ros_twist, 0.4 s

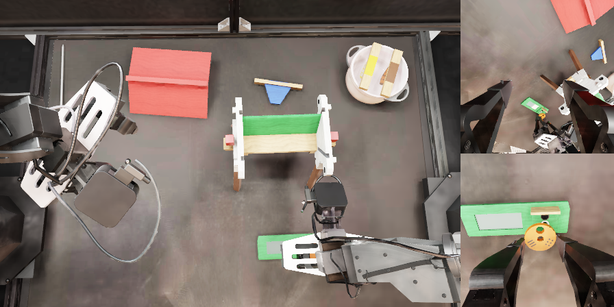R -48 -148 46, -1 3 -100, 3 -100 -3, 34. L 110 161 242, 11 -28 -95, 75 -61 26, 57. Camera 4 -1 705, 20 1 -98, -1 -100 -1

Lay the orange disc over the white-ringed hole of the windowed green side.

right_twist: {linear: {x: 0.000, y: -0.001, z: 0.000}, angular: {x: 0.00, y: 0.00, z: 0.00}}
right_gripper: {position: 0.000}
left_twist: {linear: {x: 0.000, y: 0.000, z: 0.000}, angular: {x: 0.00, y: 0.00, z: 0.00}}
left_gripper: {position: 0.059}
